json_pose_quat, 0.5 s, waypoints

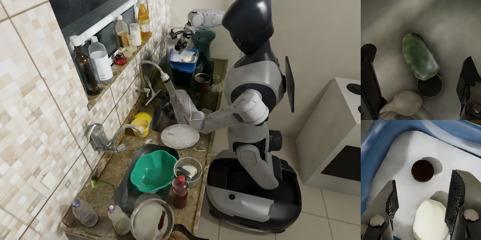R 496 -400 405, 39 27 -88, 57 -83 0, 44. L 503 -126 59, 42 -31 -85, -59 -81 0, 64. Camera 136 983 1129, 17 -69 -71, -97 -25 1
{"right": {"position": [0.496, -0.400, 0.405], "rotation": [0.072, -0.926, -0.287, -0.235], "gripper": 0.044}, "left": {"position": [0.503, -0.126, 0.059], "rotation": [0.086, 0.915, -0.296, 0.259], "gripper": 0.064}}

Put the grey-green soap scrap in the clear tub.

{"right": {"rotation": [0.072, -0.926, -0.287, -0.236]}, "left": {"position": [0.502, -0.126, 0.018], "rotation": [0.092, 0.910, -0.295, 0.278], "gripper": 0.065}}
